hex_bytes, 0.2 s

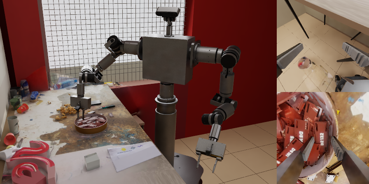R -414 816 1705, -5 99 -13, -93 1 37, 34. L 353 853 1161, -36 66 -66, -88 0 48, 78. Base. Camera 874, 0 34 94, 100 0 0

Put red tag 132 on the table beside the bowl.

7DC7F583E8027EA7F48F1800800800800800800014800800800
